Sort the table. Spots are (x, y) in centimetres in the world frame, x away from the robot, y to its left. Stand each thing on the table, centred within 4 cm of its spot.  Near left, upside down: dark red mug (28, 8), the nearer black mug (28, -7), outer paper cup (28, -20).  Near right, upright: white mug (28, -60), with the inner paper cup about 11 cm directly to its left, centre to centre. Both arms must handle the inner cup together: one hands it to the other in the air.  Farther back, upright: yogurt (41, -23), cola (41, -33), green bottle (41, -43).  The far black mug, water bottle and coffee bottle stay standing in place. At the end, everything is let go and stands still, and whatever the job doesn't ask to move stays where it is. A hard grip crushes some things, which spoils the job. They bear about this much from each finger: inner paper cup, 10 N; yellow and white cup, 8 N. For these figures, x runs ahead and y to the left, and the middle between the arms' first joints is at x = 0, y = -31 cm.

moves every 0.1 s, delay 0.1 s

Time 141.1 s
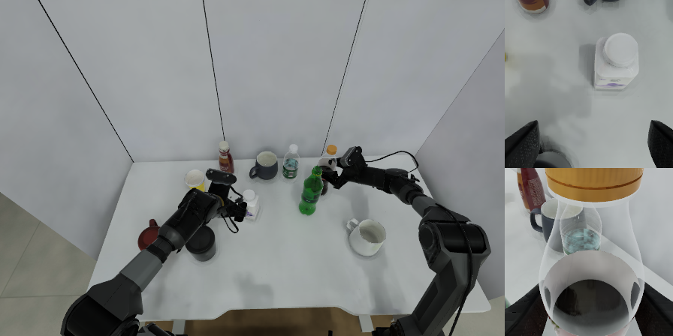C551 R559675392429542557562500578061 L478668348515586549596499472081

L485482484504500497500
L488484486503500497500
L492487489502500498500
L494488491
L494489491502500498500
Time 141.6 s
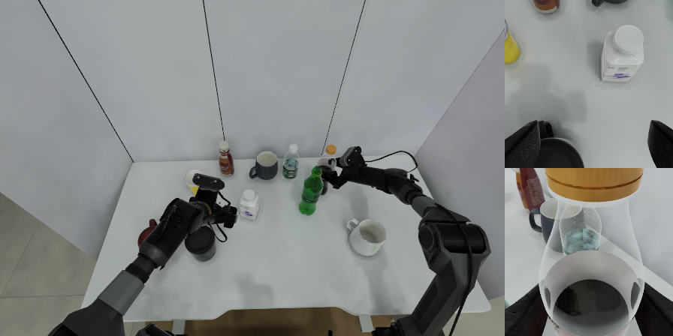C551 R558675392429542557562499578061 L473664343516583553596499473081

L494489491
L494488491502500498500
L495487491502500498500
L495488491
L496490493
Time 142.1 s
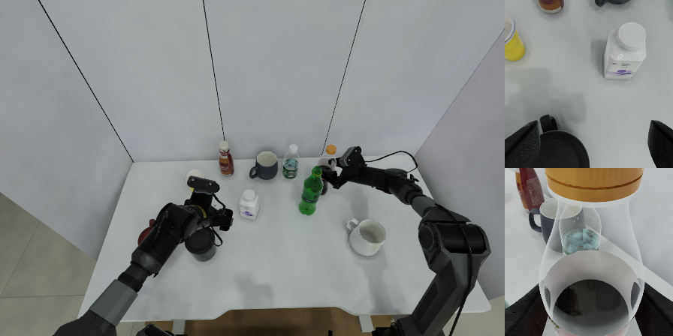C551 R558675392429542557563499578061 L471662341516582554596498473081

L498491494
L499492496
L500492496
L500492496
L500492496
L500492496
L500492496
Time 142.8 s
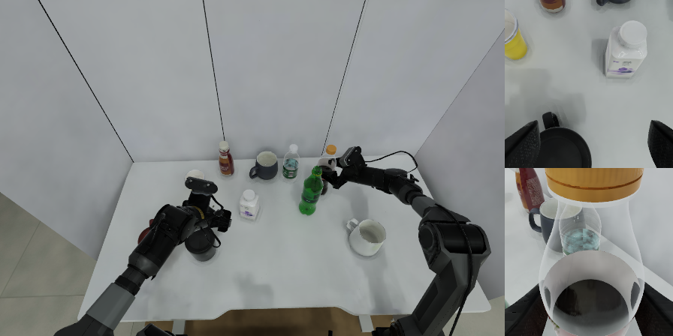C551 R558675392429542557563499578061 L470662340516582554596498473081

L500493498
L501494499
L501495501
L501495501
L501495501
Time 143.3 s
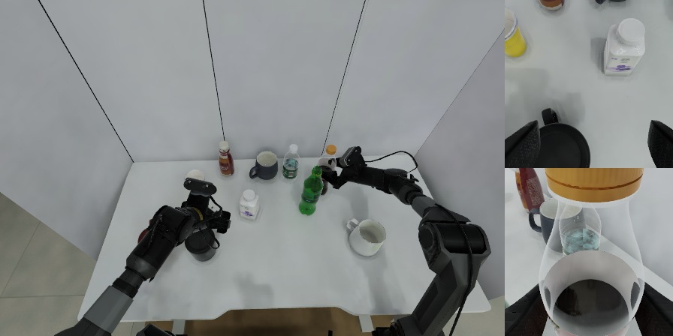C551 R558675392429542557563499578061 L470661339517583554596498473081

L501495502
L501495502
L501495501
L501495501
L501495502
L501495502
R500492500 L501495502
R500483500 L501495502
R500469500 L501495502
R499455501 L501495502
R498453503502500502490 L501496501
R494443505504500503490 L500498500
R490437505505499503490
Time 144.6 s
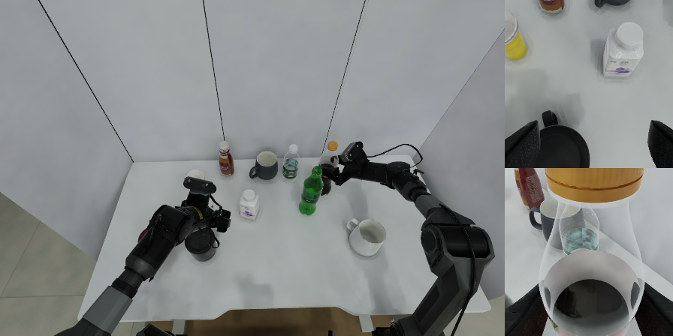C551 R560671392431547556563500578061 L470660339517582554596497473081

R487433505505499503490
R488443502504499503490
R483445501504500504490
R478444501504500504490
R474439501504500504490
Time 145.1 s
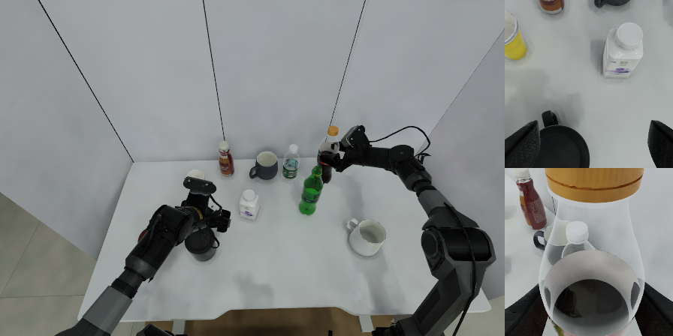C551 R556657394432547556563500577061 L470660339518582555596497473081

R479446500505500503490
R473454497504501503490
R466459494504501503490
R459457494505502504490
R469459496506502504490
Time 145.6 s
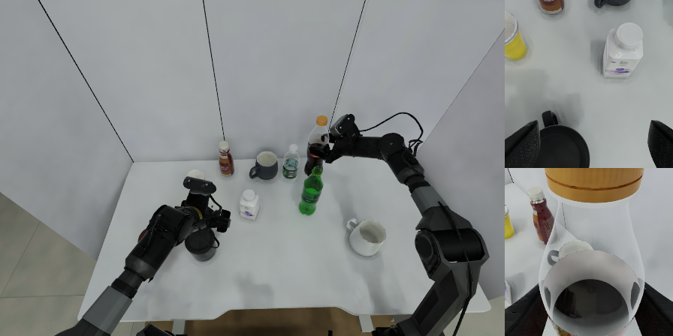C551 R546647393431548555563501578061 L470660339518582555596497473081

R469463495506503505490
R466468493506503505490
R461470492506504505490
R469471493506503505490
R470478494505503505490
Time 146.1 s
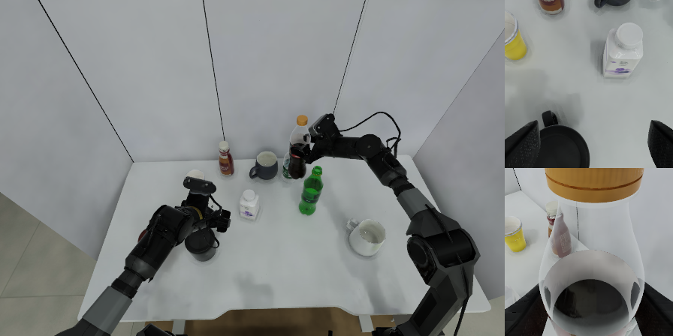C551 R531645390432548555563500578061 L470660339518582555596497473081

R468484495505504504490
R464488496506506504490
R472485497505504505490
R474492498505505505490
R474499501505505505490
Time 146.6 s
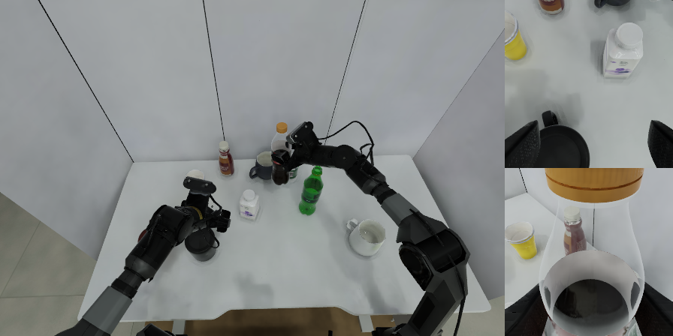C551 R518648386433547557564500577061 L470660339518582555596497473081

R471506503506507505490
R477499502505505505490
R483503504505507506490
R488507506506509506490
R489510509507511507490
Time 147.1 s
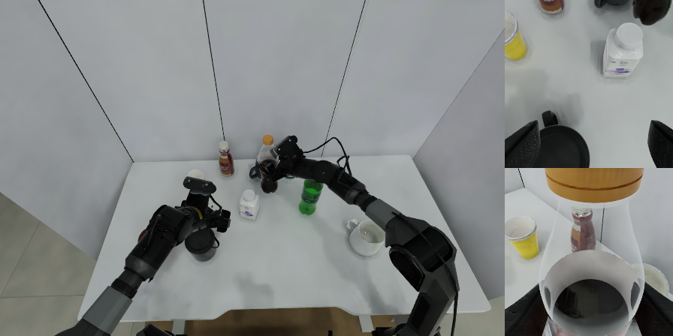C551 R509658385436547560568499573061 L470660339518582555596497473081

R492508508507513507490
R496502507506516507490
R501490506507520506490 L497502509500498500511
R503482506507523505490 L493505517500496501511
R508477500506524502490 L489508529499494501506
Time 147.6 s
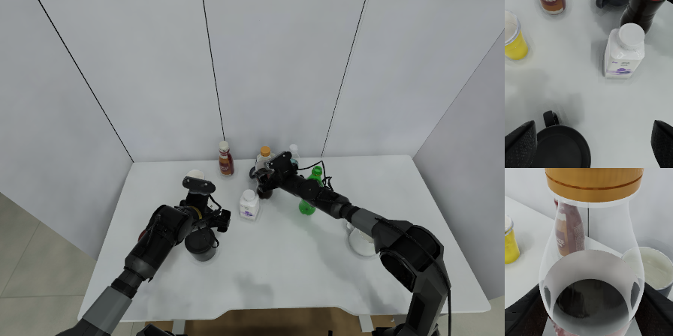C551 R506669385446542573580499560061 L469660340517582555597497474088

R512476494503525501490 L487512538498493502500
R511477493502519502490 L490509532499495501500
R514476484502515502490 L489510533500495501500
R517475476502513503490 L487511536500495501500
R520477470502513503490 L485512541500494501500
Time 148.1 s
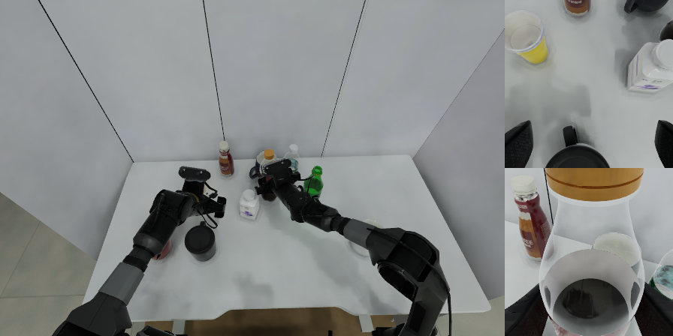C551 R511669382470544585593495536061 L463664351510584553599499483091

R517482472502512505490 L484513543499494501500
R513488476501511507490 L483514543499493500500
R511493480501510507490 L483514542500493500500
R506497488502507506490 L482515542500493500500
R502499496504504505490 L481515542500494501500
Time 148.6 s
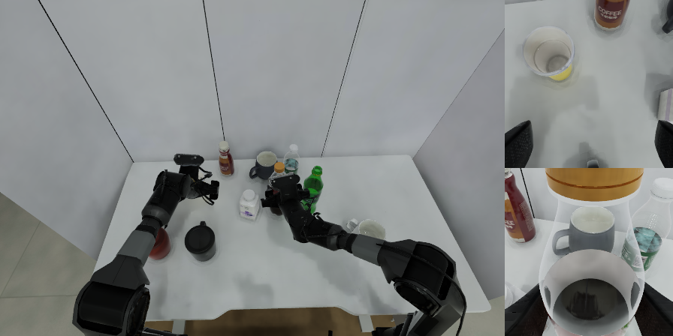C551 R518672370483546587598496522061 L455669366504586551600500493091

R498498501505501505490 L482514539500494501500
R496497503505500504490 L484513534500495500500
R496496504504500503490 L487511529500496500500
R496497503503500503490 L489510524501497500500
R496498503502501502490 L491509520501498500500
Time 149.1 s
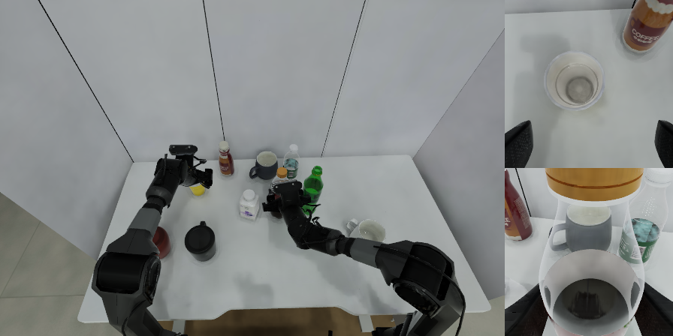C551 R519675370483544588598498520061 L448674379499586550600500501091

R497498502 L494507515
R497500502 L496506514501499500494
R497501502 L497505513501499500494
R497502502 L496505512
R497503502 L496506512500498500500
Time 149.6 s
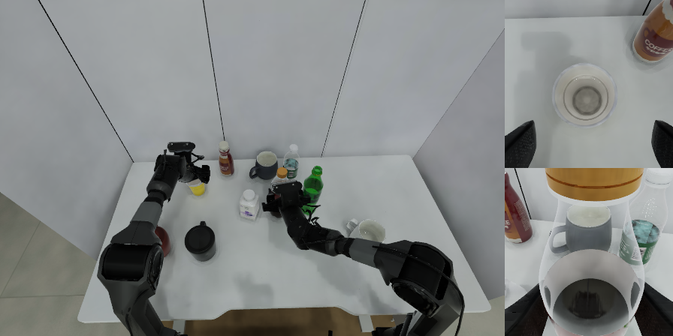C551 R519675370483543589598499519061 L445676383498586550600501503086

R497504501 L496506511
R497505501 L496507511
R497505501 L496506507
R497505501 L498505505
R498505501 L500504503
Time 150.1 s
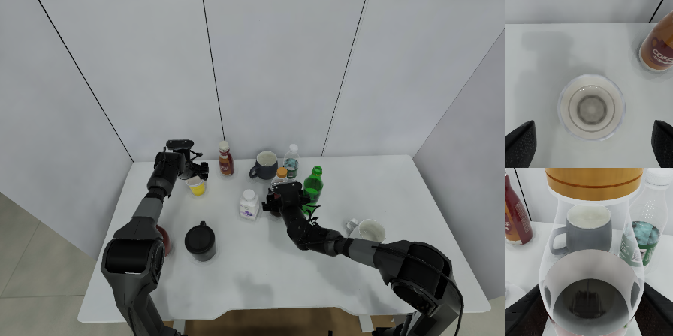C551 R519675370483542589598499519061 L444677386497586551600501504086

R497505501 L500505502
R497505501 L500505502
R498505501 L500505502
R498505501 L500505502
R497505501 L500505502
R497505501 L501505502
R498505501 L500504502
R498505500 L500502501
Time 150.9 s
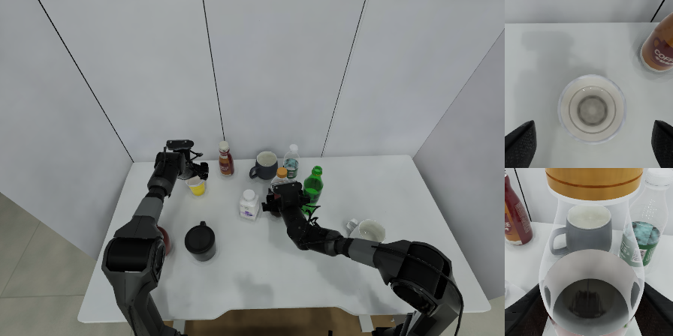C551 R519675370483542589598499519061 L444677387497586550600501504086

R497505500
R498505501
R497505501
R497505501499500501520 L500509504
R498505501499500501520 L500517508
R498505500499500501513 L500526514
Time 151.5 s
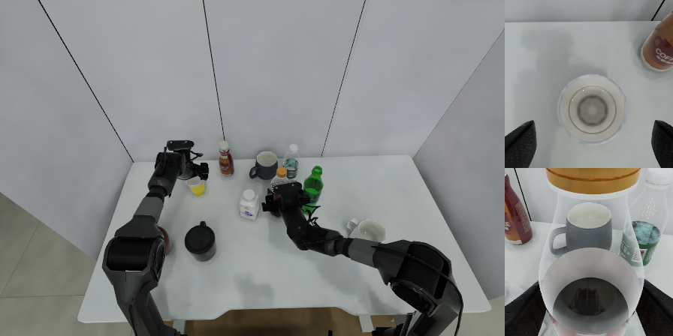C551 R519676370483542589598499519072 L444679387497587550600501504086

R497502500 L499531517
R497500501 L499528515
R497499501 L500522512
R498496494 L500512508
R499493486 L500505505
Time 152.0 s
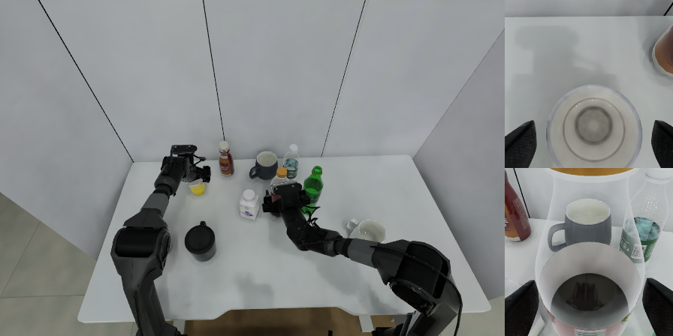C551 R519677370483543589598499519079 L443689392497587549600501504086

R500489480 L500500503
R501485479 L500499502
R502485482 L500499502
R502488485 L500499502
R502489488 L500499502
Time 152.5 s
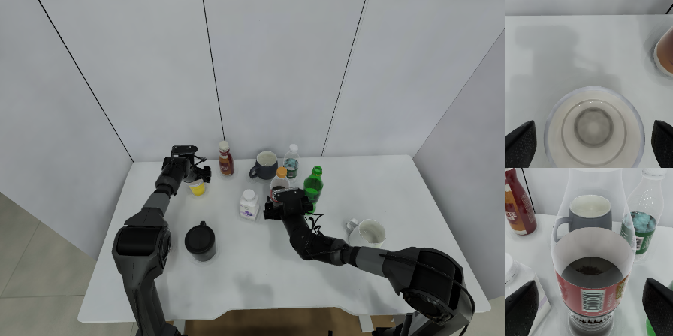C551 R520674363482543589598499520079 L443690392497587549600501504086

R501490490 L500499502
R501491491
R500491491
R500491491
R500491492
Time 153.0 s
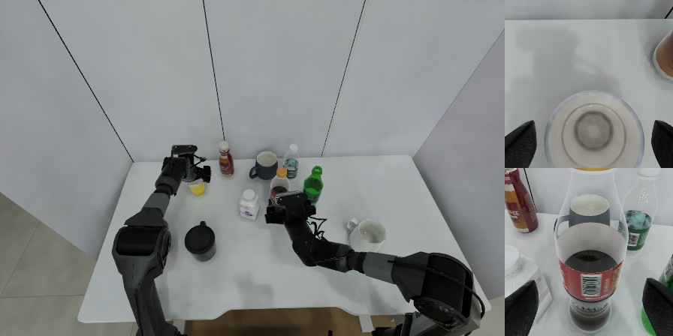C551 R521673359483543589598499520079 L443690393497586550600500504086

R500493495
R500494498
R499495499
R499495499
R499495499
R499495499
R498495500
R498494500
R498495500
R498495500
R498495500
R498495500
R498495500
R499495501
R499496501
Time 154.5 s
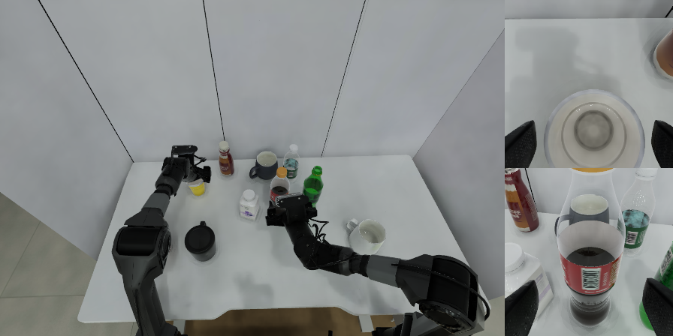C551 R521672357483543589598499519079 L443690393497587550600500504086

R499497501
R499497501
R499497501
R499497501 L500500500501499500485
R499497501 L500500500501499500485
R499497501 L500499501501499500492
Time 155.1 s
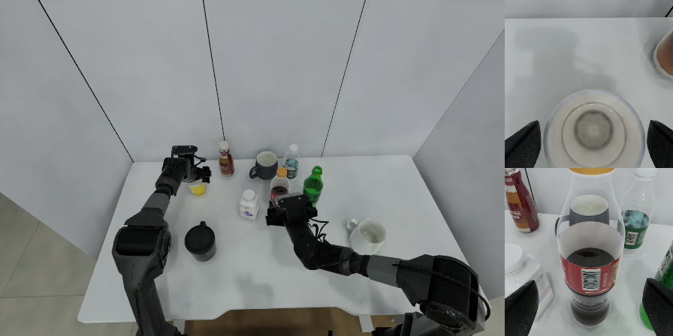C551 R521671357483543589598499519079 L443690393497587550600500504076

R499498501 L500498501
L500498501
L500498501
L500498501
L500498501
hold
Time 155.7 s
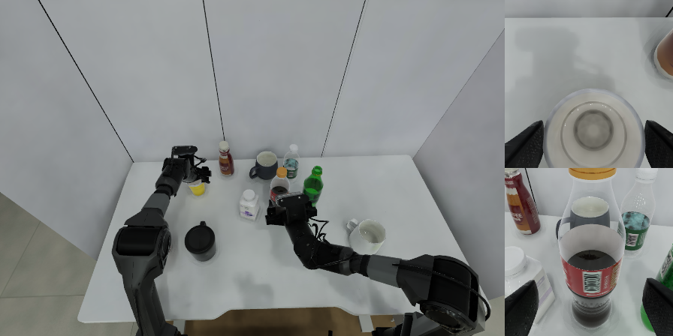C551 R521671357482542589598500519079 L443690393497587550600500505074

hold
hold
hold
L500491500
L500483500
L500474499
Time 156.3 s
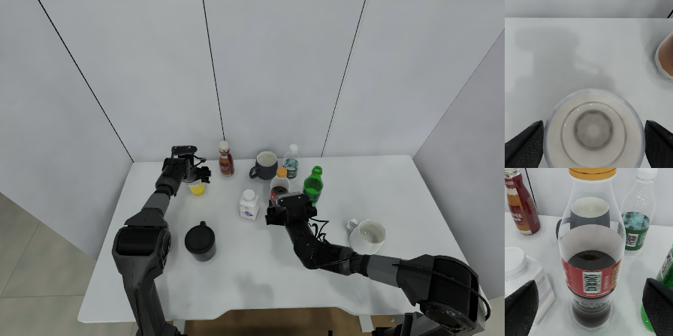C551 R521671357482542589598500519079 L443690393497586550600500506074

L500465499
L500461499
L500460498
L500461497
L501461496
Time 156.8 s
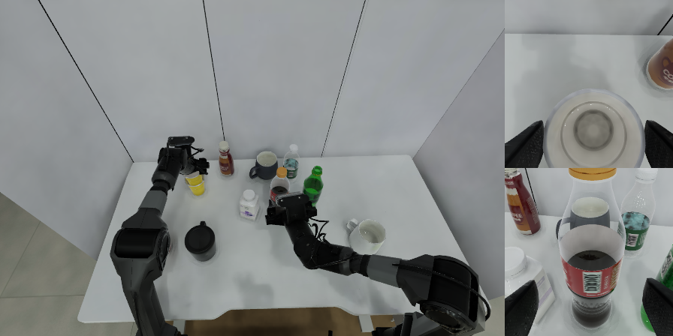C551 R521671357482542589598500519079 L443679394496586551600500507074

L503457493499503501500
L506454490500505501500
L506464491500505501500
L514472482500511502500
L523477474501517503500
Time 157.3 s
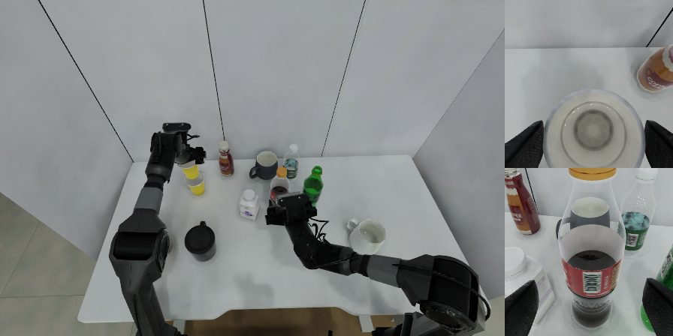C551 R521671357482542589598500519079 L443664392496586551600502504074

L521484478501516503500
L524488474501518503500
L526492471502520504500
L522494477502516503500
L524493476504518503500
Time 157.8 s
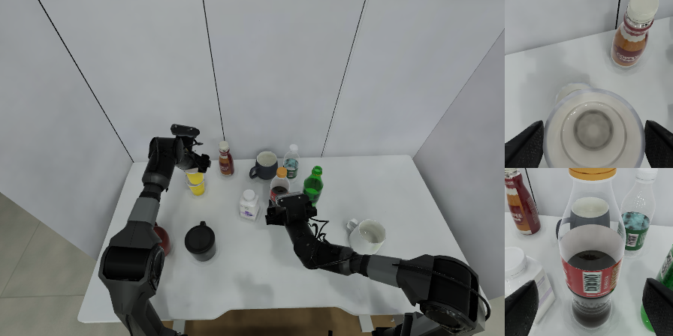C551 R521671357482542589598500519079 L450659382503586551598508481074

L526493473505520503500
L522494478504517502500
R504496498501497499500 L524494476504518503500
R507494496502494498500 L525495472505519503500
R506495496502494498500 L521496477504516502500
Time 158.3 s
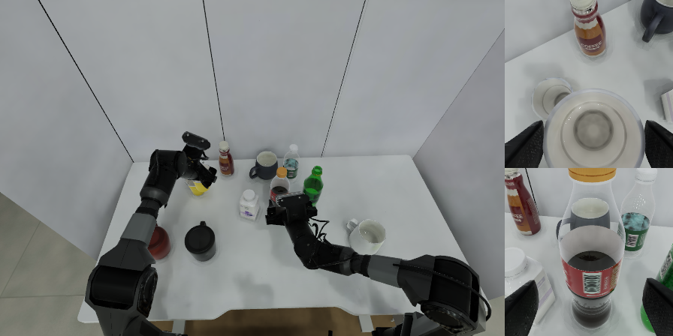C551 R521670357482542589598500520079 L458658373511584553591513460074

R509496492503491497500 L523495475505518502500
R511495488503488497500 L525495472505520503500
R510497490502490497500 L521496477504516502500
R508497485503487497500 L523496474505517502500
R508498480504484495500 L525497470505519503500
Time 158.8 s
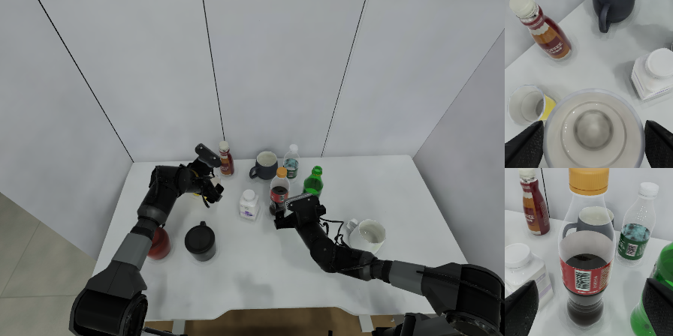C551 R525666354472538588595496532079 L466658362520582553578520440074

R507500482503486496500 L521497476504516502500
R505500479504485495500 L522497474505518502500
R504500474504484495500 L523498470505519502500
R503501479503487495500 L520498475504516501500
R502502477503485495500 L521497473505517502500
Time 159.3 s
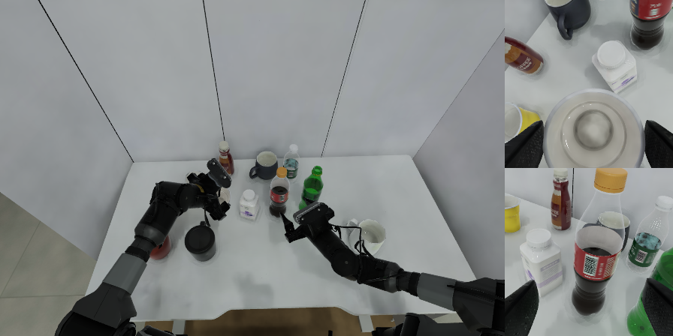C551 R527664345456534583586488550079 L474658351528581552561527425074

R502502474504483494500 L523498470506520502500
R502504478503487495500 L519498475505516501500
R501504475503486494500 L520499473505518501500
R501503472504484493500 L522499469505519501500
R501504478502487494500 L519499475504515501500
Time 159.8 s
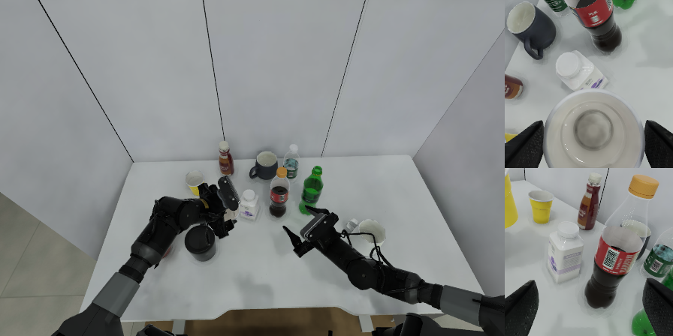C551 R528663336443532575573479565079 L481658341537579549541533415074

R499505476503486493500 L520499473505517501500
R497505473504484492500 L521499469505520501500
R498506478503488494500 L517499476504516501500
R495507477503487492500 L518500473504517501500
R491507475504486491500 L520501469505519501500
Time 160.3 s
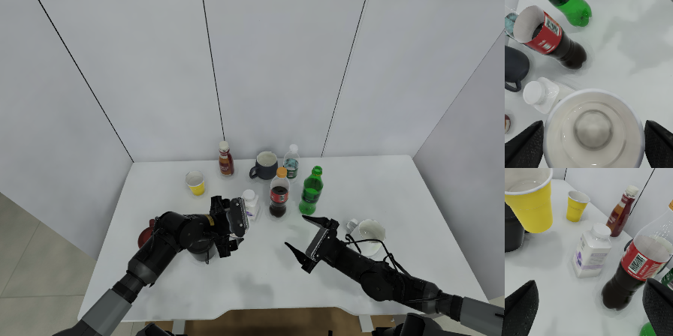C551 R526663327431532565557469576079 L488659330545578544519540410074

R492507480503489493500 L517501475504516500500
R488508479503488493500 L517500477504516500500
R486509480503488493500 L518500478504515500500
R486509482503488494500 L517500480503514500500
R486508486503490494500 L516500483503512499500
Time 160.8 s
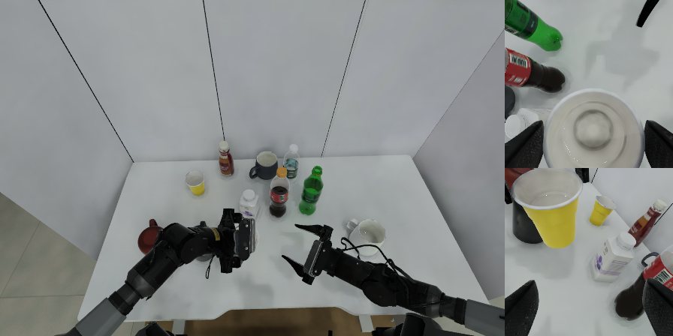C551 R522664319424534555541459582079 L495660321552577537498545411074

R486509489502491495500 L514500487503510499500
R486508490502492495500 L513500488502509499500
R487507492501494496500 L512500490502508499500
R489505494501495497500 L511500492501507499500
R490505496501496497500 L510500494501506499500
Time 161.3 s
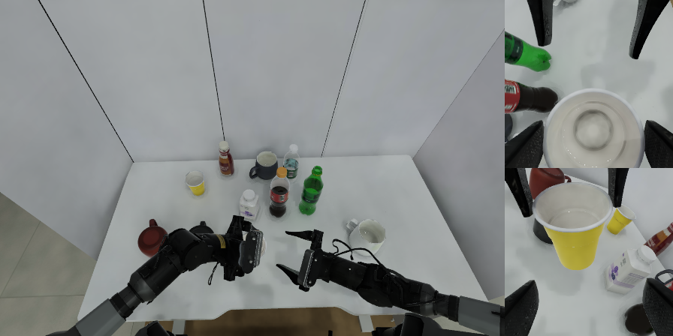C551 R517665315420536548529453584079 L499661316555576533486548413074

R490505496501496497500 L510500494500505499500
R490504496501496497500 L511501495500505499500
R492504497500497498500 L509502496500504499500
R495504497 L507502497
R497504498 L506502498
